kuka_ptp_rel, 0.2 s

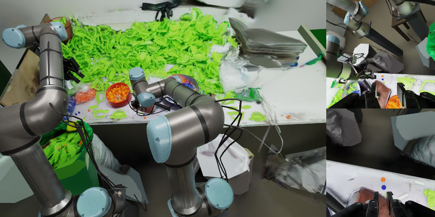R joints 109 -67 101 -124 -90 9, 518 63 86, 0 0 -100, -16 99 0, 17. L joints 103 -55 49 -48 -124 26, 571 364 331, -36 -65 -67, -12 74 -66, 40. Camera -99 -35 1037, 54 -2 -84, -7 -100 -2

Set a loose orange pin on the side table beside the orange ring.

R: PTP_REL {A1 -0.04, A2 0.04, A3 0.05, A4 -0.05, A5 0.02, A6 0.07}
R: GRIP(16.7)
L: GRIP(39.3)
